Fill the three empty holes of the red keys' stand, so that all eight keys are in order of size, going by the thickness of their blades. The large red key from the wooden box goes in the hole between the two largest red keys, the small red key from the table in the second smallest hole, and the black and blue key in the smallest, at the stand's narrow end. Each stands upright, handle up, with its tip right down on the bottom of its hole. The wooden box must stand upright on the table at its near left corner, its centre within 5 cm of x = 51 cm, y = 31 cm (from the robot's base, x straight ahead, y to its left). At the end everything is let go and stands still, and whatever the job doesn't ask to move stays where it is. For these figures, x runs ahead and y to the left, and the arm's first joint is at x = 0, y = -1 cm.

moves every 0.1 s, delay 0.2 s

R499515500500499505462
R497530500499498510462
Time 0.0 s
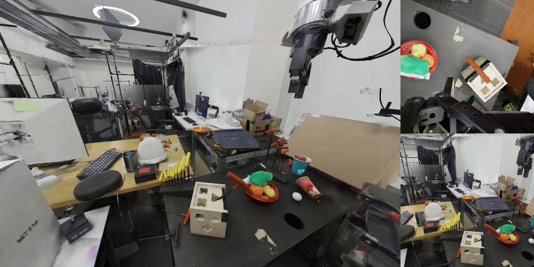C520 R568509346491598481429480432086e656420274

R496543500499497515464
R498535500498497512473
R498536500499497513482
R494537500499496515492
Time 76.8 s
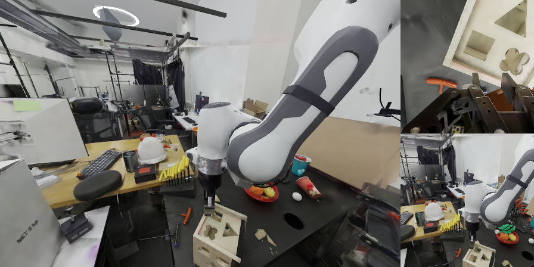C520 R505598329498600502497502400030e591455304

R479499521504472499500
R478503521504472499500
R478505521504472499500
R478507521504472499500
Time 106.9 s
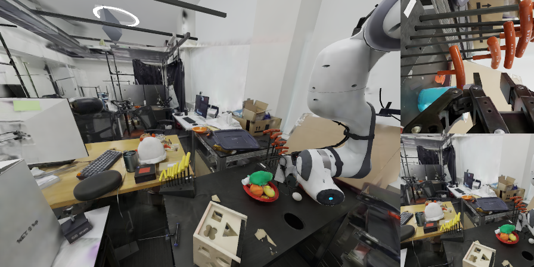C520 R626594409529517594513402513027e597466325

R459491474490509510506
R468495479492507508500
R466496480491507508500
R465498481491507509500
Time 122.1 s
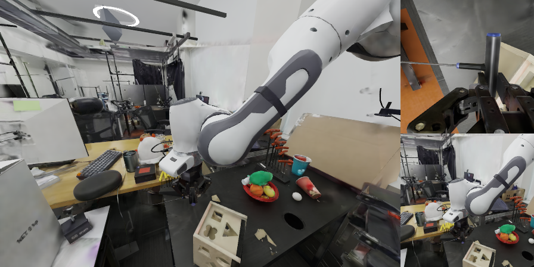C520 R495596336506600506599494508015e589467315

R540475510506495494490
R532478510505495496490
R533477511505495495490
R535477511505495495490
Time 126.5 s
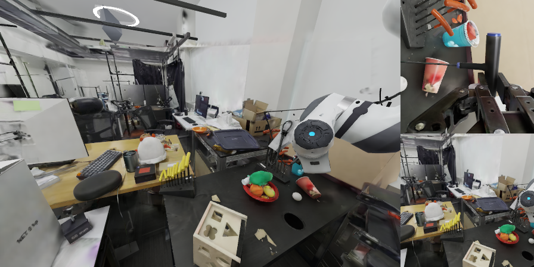C520 R620569376561548563555417510015e623430304

R529512526506493491490
R520512521504494493490
R515522523502495495490
R512530526501496497490
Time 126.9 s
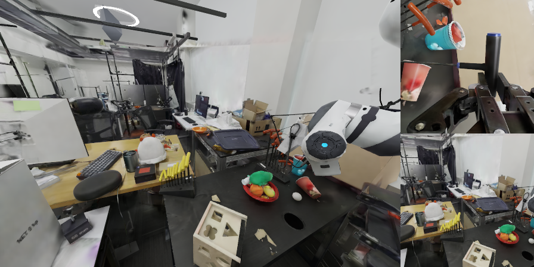C520 R631569380562540567548413507015e623432307

R508530526501496498490
R508538530501497498490
R507544533500497499490
R502542530500497500490
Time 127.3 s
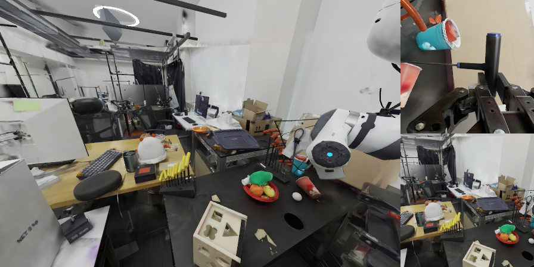C520 R639573384562536569545411506015e621435312

R503545532499497500490
R502545532499497501490
R501544531498497501490
R501541530498497501490
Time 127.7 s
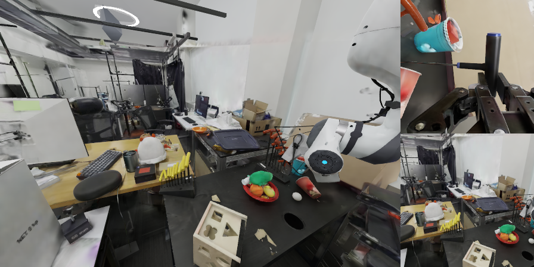C520 R644580390563534570543410505015e618442320

R499537528498497501490
R497534525498497502490
R494530521498497502490
R493527519498497502490
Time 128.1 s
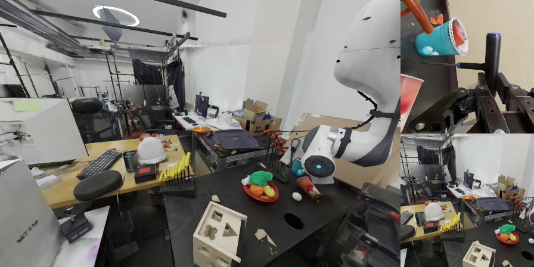C520 R647587395563533570543410505015e616448326

R493525518497497502490
R493524517497497502490
R494524517497497502490
R494524517498497502490
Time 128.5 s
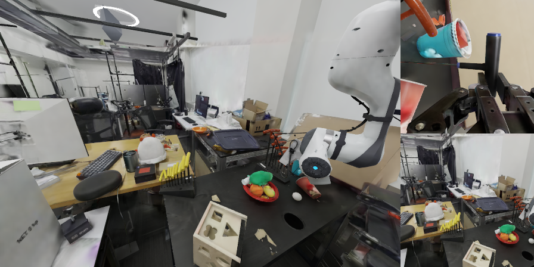C520 R648590398563533570543410505015e615451328

R494523515498497502490
R492522513498497502490
R491520511497497502490
R490519510497497502490
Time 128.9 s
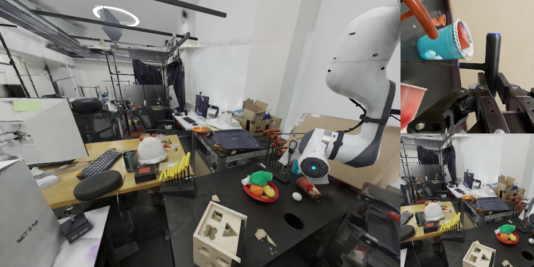C520 R649591400563533570543410504015e615453330

R490518510497497502490
R491517510497497501490
R493515508498497501490
R495511506
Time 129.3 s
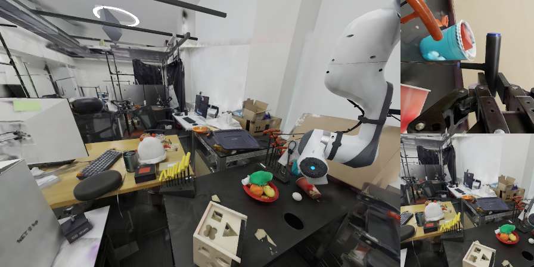C520 R648593401562535570544410505015e615454331

R497507503
R498502501
hold
R499497499
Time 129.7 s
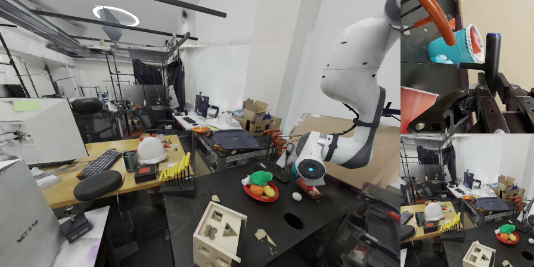C520 R647597403561536571544411508015e614457332

R499497498
R499497498
R499497498
R499497498
R500497498
R500497499
R501497499
R501497499
R501497498
R501497498
R501498499
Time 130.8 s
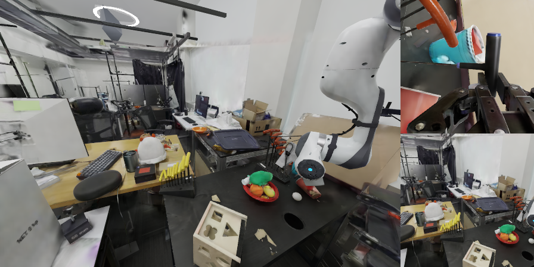C520 R647597403561536571544411508015e614457332

hold
hold
hold
hold
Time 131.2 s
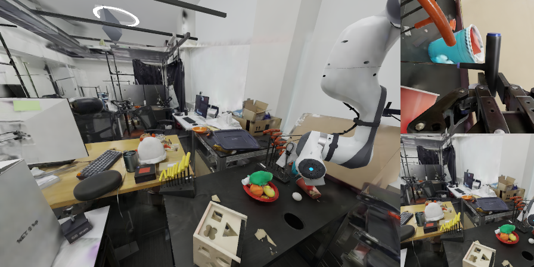C520 R647596403561536571544411508015e614456332

R502504502
R502507504
R502507504
R502510506
R502512507
R501513507
R502515508
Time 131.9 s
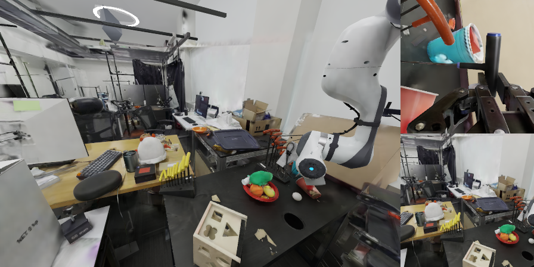C520 R648596403561536571544411508015e615456332

R503516509
R502515509
R502514507
R501513506
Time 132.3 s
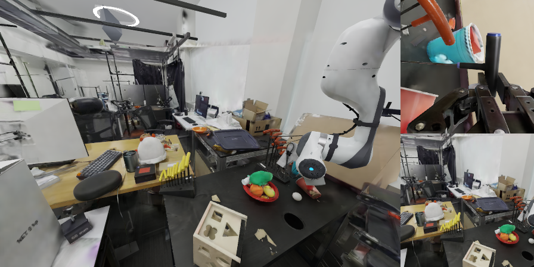C520 R649597404561536571544411508015e615457333

R500512505
R499511505
R499511505
R499510505
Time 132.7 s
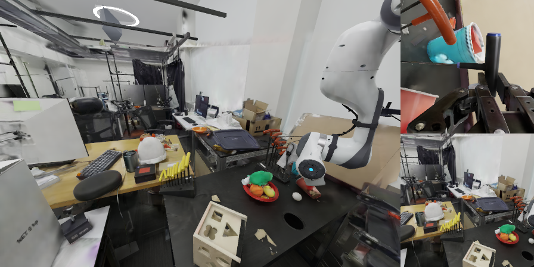C520 R649598404561536571544410508015e615458334

R500508504
R500504502
hold
R500498500
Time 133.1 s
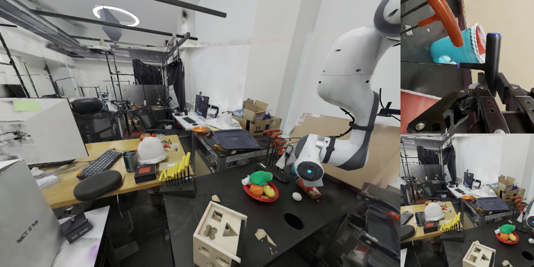C520 R649600405561536571544411508015e614460335

R499497500
R499497499
R499497499
R498497499
R499497499
R499497499
R500497499
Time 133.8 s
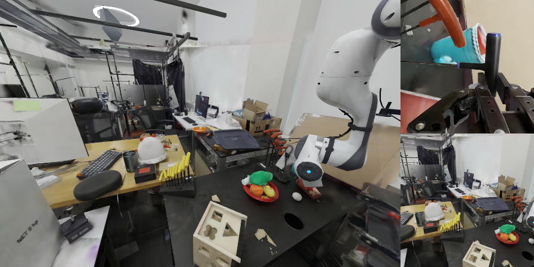C520 R649601406561536571544411508015e614461335

R500498499
R502499499
R503500500
R504501501
R504503502
R503504502
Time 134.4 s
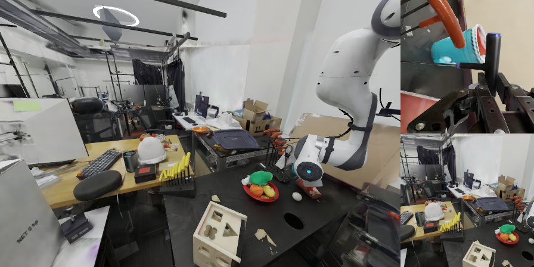C520 R649601406561536571544411508015e613461335

R503504502
R503505502
R503506502
R502506502
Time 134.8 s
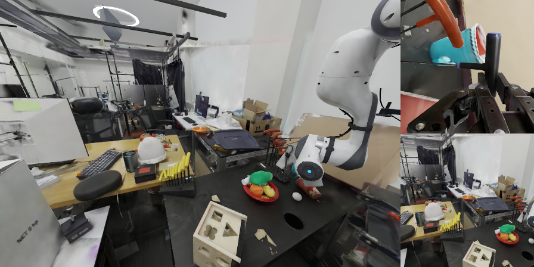C520 R650601406561536571544411508015e614461335

R502506502
R502506502
R502506502
R502506502
R502506501
R502506502
R501505502
R501503502
R501501501
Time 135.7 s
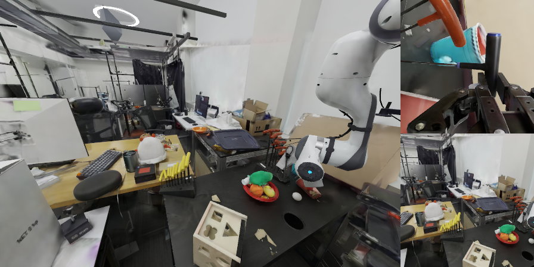C520 R650602407560536571544411508015e613462336

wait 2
R497500500500499497490
R494499500501498495490
R488497500501495491490
R483495500502493487490
R479494501502491484490
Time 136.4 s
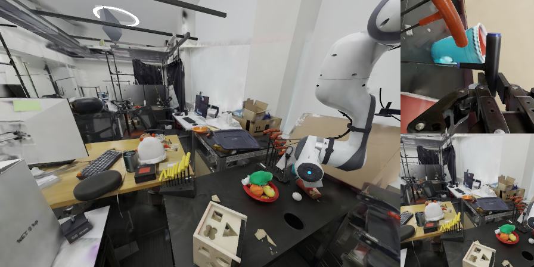C520 R650602407560536571544410508015e613463336

R476494500502490482490
R480495500501492485490
R481495499501492486490
R482496499501493487490
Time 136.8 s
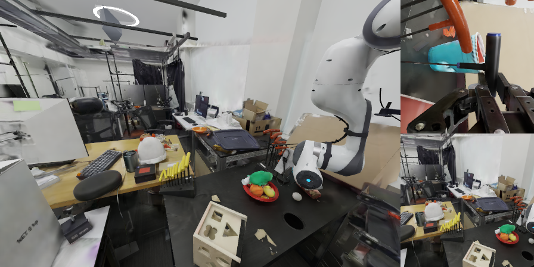C520 R646601407558528576533406509015e609466335

R484496499501494488490
R484496499500494488490
R484496500500494489490
R487497500500495490490
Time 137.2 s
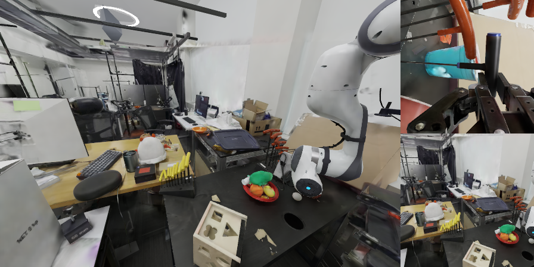C520 R643601408556522580523403510015e606469334

R489498499500496492490
R492499499501497494490
R493500499500498495490
R494501499500498496490
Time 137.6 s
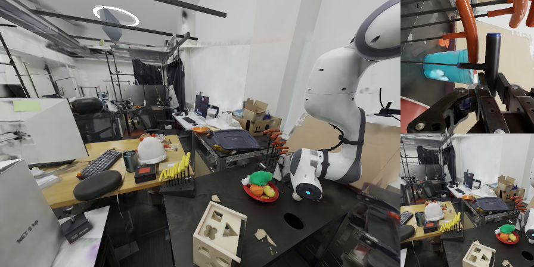C520 R641601408554519582517402511015e604471334

R494502499500499496490
R494502499500499496490
R494502499500499496490
R494502499500499496490
R494502498500499496490
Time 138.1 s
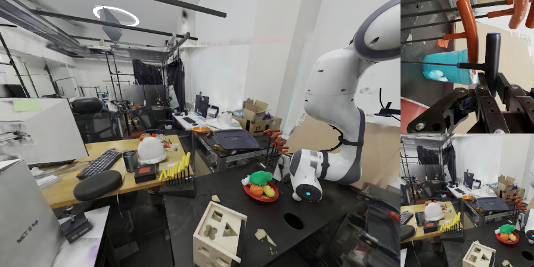C520 R641601408554518582516402511015e603471334

R494502498500499496490
R494502498500499497490
R494502498499499497490
R494502498499499497490
R494502498499499497490
R494502498500499497490
R495502498
R495502498
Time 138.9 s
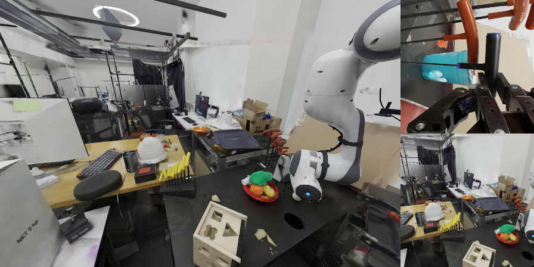C520 R641601408554517583515402511015e603472334

R495502498
R495502498
R496502498
R496502498
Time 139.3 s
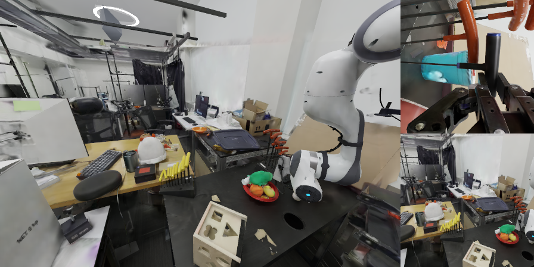C520 R640601408553517583515402510015e603472333

R496502498
R496502498
R496502498
R496502498499500498514
R496502498499500498511
R496502498499500498511
R496500497
R497497497
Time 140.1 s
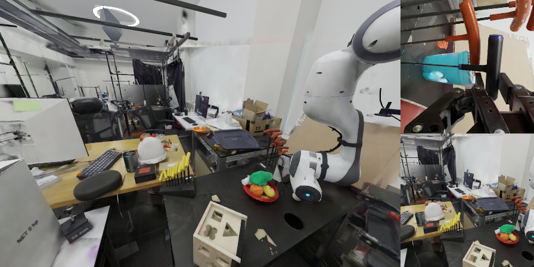C520 R640602408553517583515402511025e602473333

R498497497
R500497498
R502497499
R503497500
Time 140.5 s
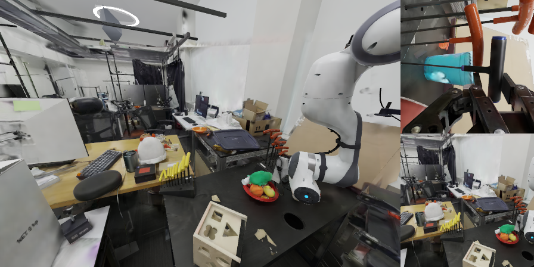C520 R639602408553516583513402511027e601474333

R503498500
R502498500
R501498499
hold
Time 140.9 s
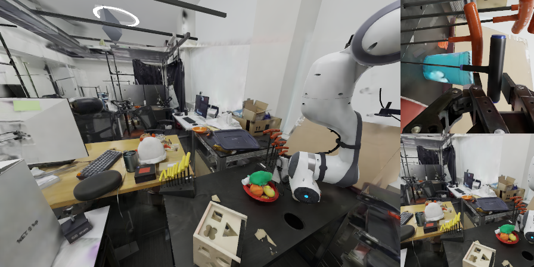C520 R639602408554516583513401511027e601474333

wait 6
R499498500
hold
hold
hold
hold
R495499492
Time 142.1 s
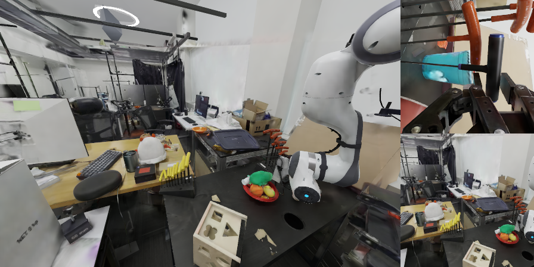C520 R639601408554516583513401511027e601473332

R490498484
R484491477
R479484472
R477468472
